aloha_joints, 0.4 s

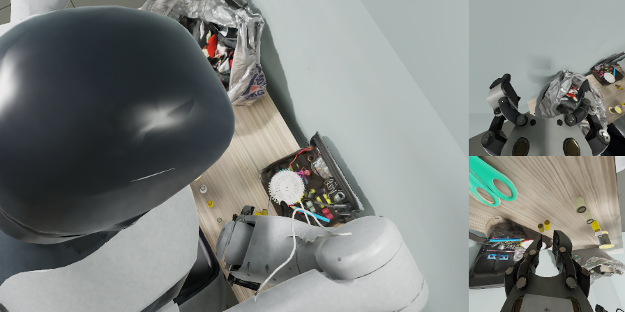R joints 25 -88 -67 -127 -123 -31 22, 234 -72 49, 23 23 -95, -70 71 0, 20. L joints 96 -73 -147 -118 15 -50 -72, 353 438 329, 88 -38 -30, -39 -92 1, 121. Camera 122 -185 1204, 12 22 -97, 88 -47 0
[1.683, -1.282, -2.562, -2.062, 0.263, -0.877, -1.256, 1.00, 0.437, -1.544, -1.177, -2.222, -2.153, -0.536, 0.376, 0.17]

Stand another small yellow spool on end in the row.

[1.683, -1.282, -2.562, -2.062, 0.263, -0.877, -1.256, 1.00, 0.324, -1.568, -1.213, -2.124, -2.175, -0.530, 0.405, 0.16]
